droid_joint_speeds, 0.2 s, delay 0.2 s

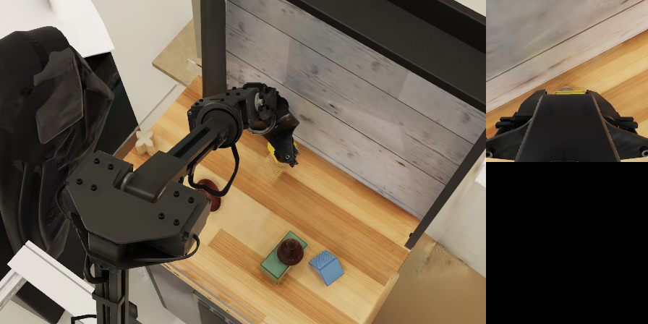R joints 12 20 19 -22 35 56, 375 42 58, 34 -17 -92, -47 -88 -1, 41. Camera 14 -150 853, 35 25 -90, 58 -82 0

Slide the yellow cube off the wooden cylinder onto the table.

[0.01, -0.03, 0.02, -0.05, -0.03, 0.06, 0.77]
